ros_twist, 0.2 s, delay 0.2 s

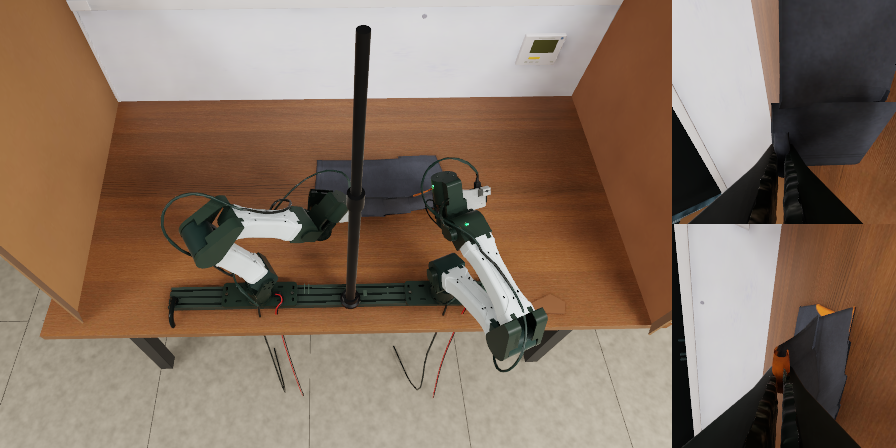R 211 -245 229, 87 -16 -47, -49 -15 -86, 11. L 252 82 136, 90 2 -44, -44 10 -89, 12. Camera -556 45 1240, 54 0 -84, -1 -100 0

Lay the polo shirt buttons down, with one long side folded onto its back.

right_twist: {linear: {x: 0.013, y: -0.002, z: -0.105}, angular: {x: -0.01, y: 0.08, z: 0.00}}
right_gripper: {position: 0.000}
left_twist: {linear: {x: 0.008, y: -0.008, z: -0.066}, angular: {x: -0.03, y: 0.64, z: 0.01}}
left_gripper: {position: 0.000}
